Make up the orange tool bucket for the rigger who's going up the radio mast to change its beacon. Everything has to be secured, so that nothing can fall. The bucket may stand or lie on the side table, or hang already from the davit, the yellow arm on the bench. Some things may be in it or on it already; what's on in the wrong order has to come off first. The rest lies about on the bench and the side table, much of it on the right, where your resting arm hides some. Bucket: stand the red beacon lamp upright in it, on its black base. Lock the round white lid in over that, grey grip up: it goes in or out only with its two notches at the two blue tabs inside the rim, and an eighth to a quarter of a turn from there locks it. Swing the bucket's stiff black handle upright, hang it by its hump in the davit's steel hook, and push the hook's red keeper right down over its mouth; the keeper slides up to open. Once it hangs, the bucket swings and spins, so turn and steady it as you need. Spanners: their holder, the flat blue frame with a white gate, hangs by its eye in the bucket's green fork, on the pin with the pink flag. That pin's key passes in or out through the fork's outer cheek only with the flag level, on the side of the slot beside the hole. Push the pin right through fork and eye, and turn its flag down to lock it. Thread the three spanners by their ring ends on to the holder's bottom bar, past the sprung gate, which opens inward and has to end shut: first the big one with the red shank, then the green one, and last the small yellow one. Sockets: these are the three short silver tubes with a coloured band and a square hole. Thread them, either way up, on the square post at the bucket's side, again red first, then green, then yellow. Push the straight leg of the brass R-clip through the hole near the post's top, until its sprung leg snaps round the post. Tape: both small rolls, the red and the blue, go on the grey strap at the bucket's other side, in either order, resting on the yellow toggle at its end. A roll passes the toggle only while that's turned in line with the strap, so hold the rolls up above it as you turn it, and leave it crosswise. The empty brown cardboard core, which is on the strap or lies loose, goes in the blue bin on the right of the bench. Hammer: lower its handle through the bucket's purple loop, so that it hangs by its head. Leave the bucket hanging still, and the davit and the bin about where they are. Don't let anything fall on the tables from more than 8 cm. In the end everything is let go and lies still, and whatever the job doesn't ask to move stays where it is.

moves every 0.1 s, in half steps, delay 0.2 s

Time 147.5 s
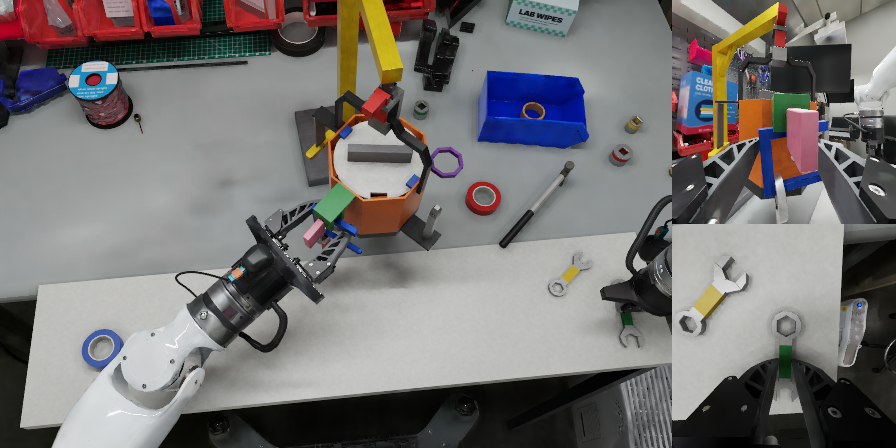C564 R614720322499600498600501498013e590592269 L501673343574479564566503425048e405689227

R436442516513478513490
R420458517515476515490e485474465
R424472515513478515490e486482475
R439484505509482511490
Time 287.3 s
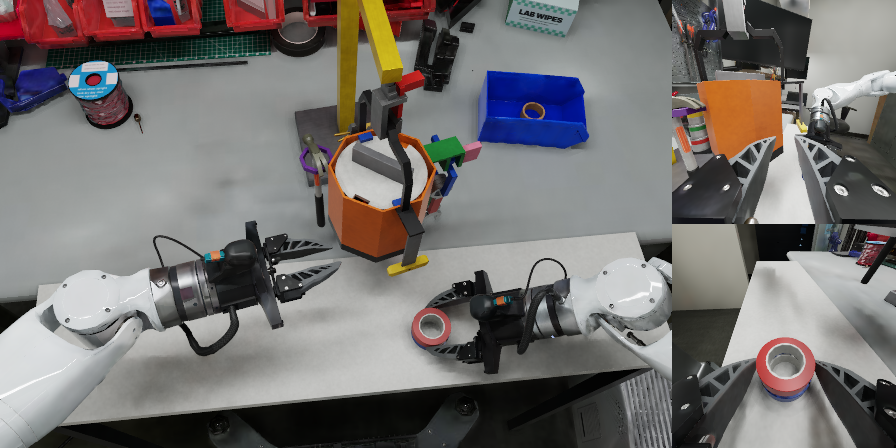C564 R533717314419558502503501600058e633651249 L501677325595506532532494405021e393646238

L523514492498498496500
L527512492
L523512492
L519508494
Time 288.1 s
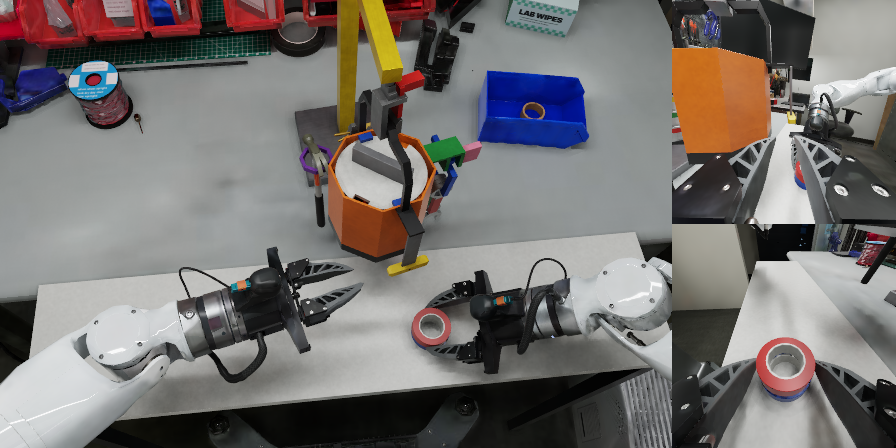C564 R533717314419558502503501600058e633651249 L508682322594504535535492407021e393647239

L510504495
L506502497
hold
hold
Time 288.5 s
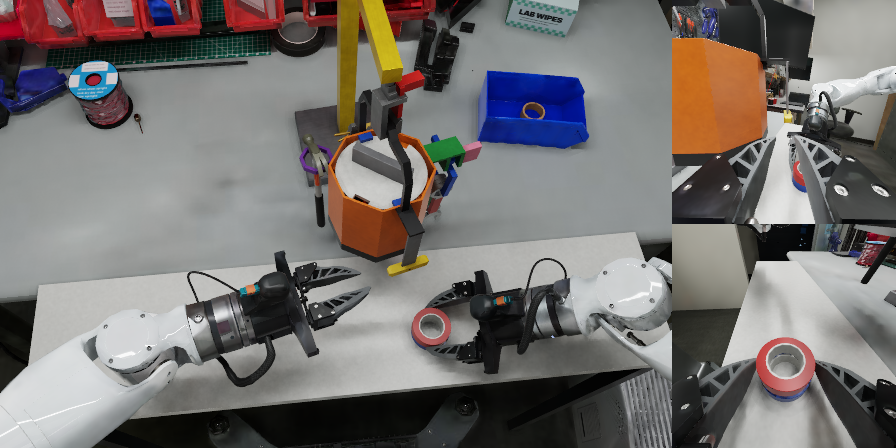C564 R533717314419558502503501600058e633651249 L510683321594504535535492407021e394647240

hold
R500500500500500500515 L500500500500500498479
R500500500500500500515 L500500500500500498479
R500500500500500500513 L500502498500500500492
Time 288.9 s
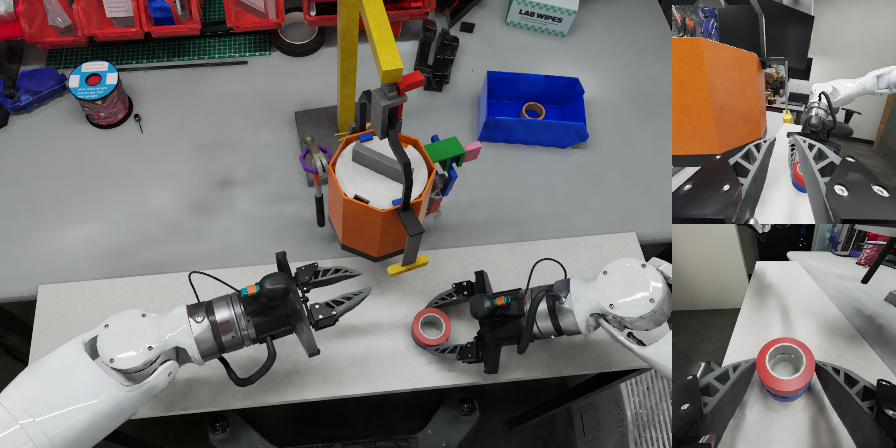C564 R533717314419558502503501600059e633651249 L510682321594504535535492407008e394647240

hold
hold
hold
hold
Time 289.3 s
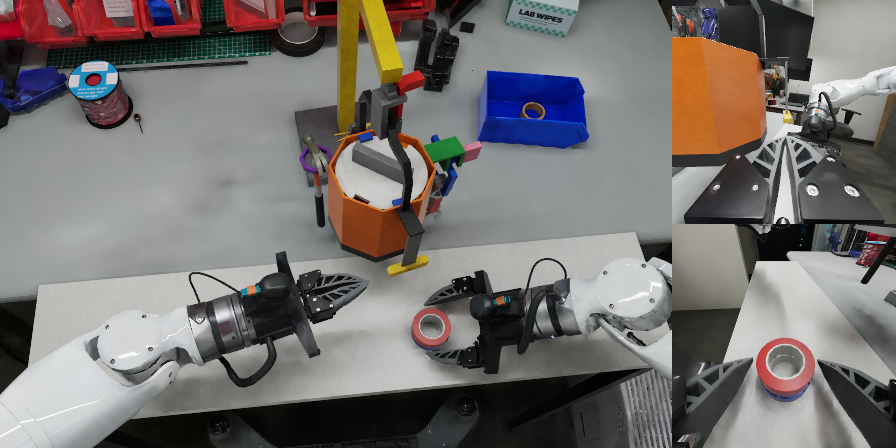C564 R533717314419558502503501600072e633651249 L511683321594504535535492407000e394647240

R500506500
R502512500
R502516500
R502516500
R500516500
R500516500
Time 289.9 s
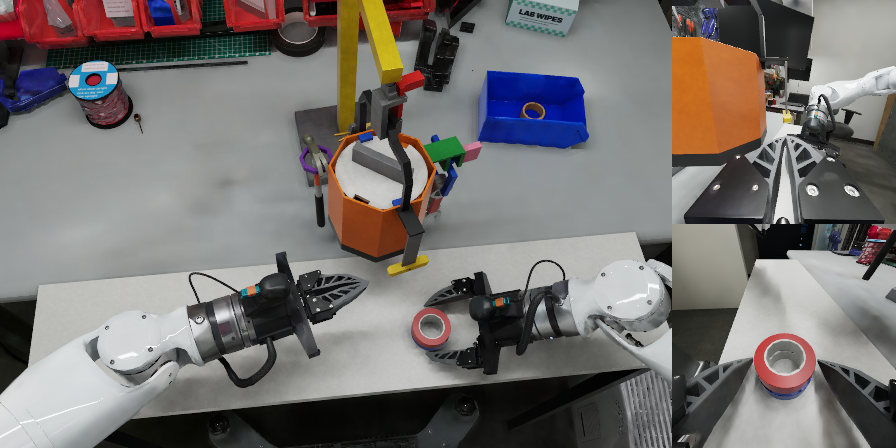C564 R533720315419558502503501600072e633651250 L510683321594504535535492407000e394647240

R500510498
R502504498
hold
hold
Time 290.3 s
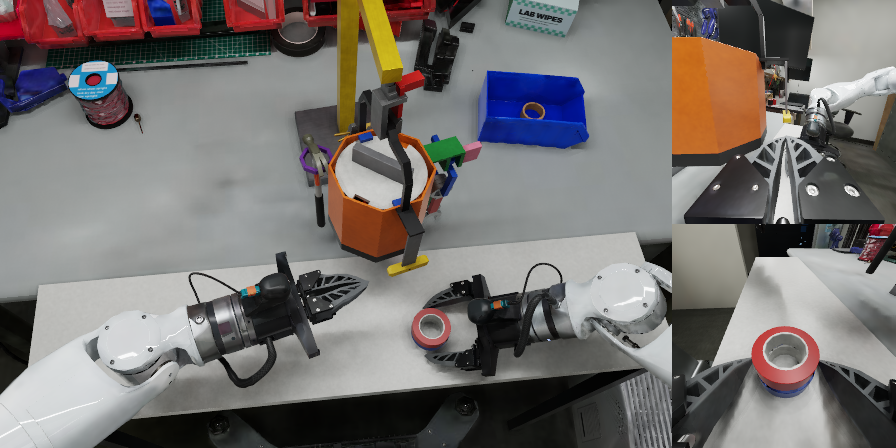C564 R533721315419558502503501600072e633652250 L510683321594504535535492407000e394647240

hold
R500500500500500500460
R500500500500500500460
R500500500500500500460
R500500500500500500460
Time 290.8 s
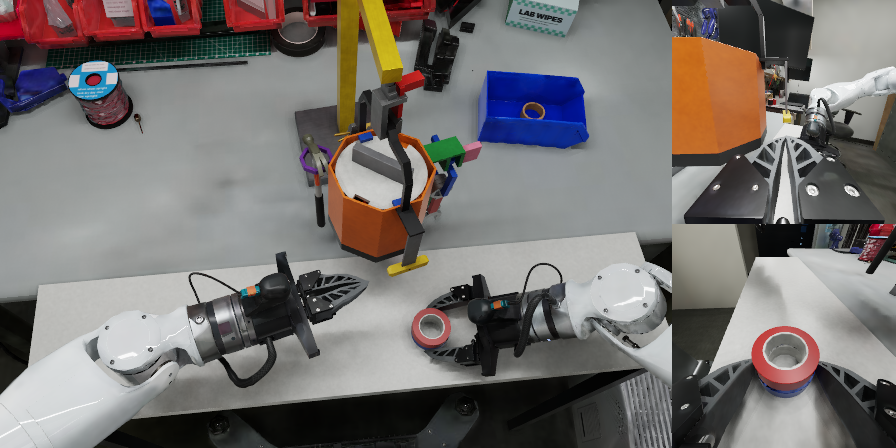C564 R533721315419558502503501600058e633652250 L510683321594504535535492407000e394647240

R500500500500500500460
hold
R500482500
R500464500
R501438510
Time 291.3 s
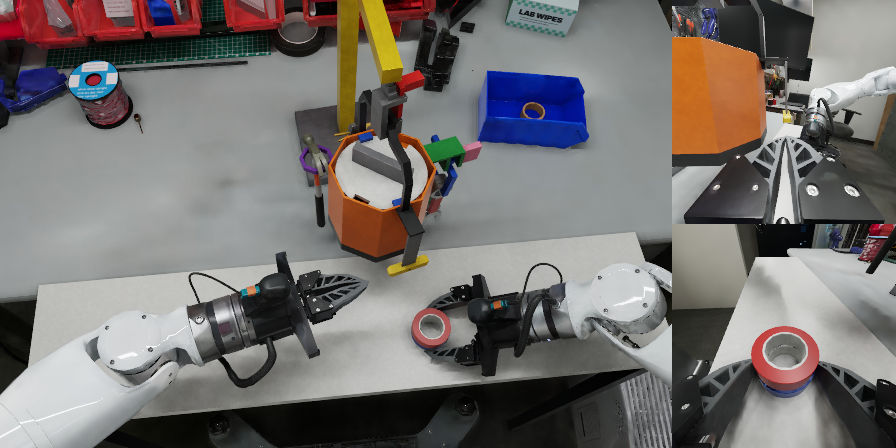C564 R534720314419558502503501600058e633651250 L510683321594504535535492407000e394647240

R504424518502502500490
R513418535504506500490
R518418544504508502490
R526416543504512502490
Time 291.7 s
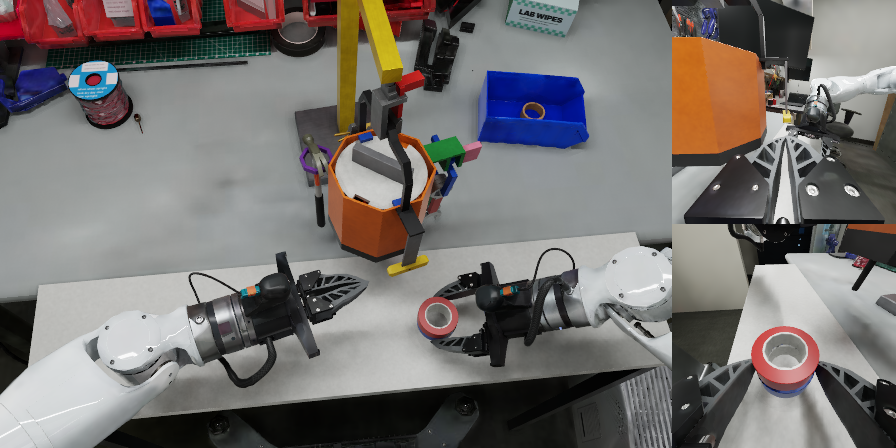C564 R536706318419558504506502600058e634650247 L510683321594504535535492407000e394647240

R531414537504514502490
R526410526502510500490
R518408520502506496490
R498406524502510498490
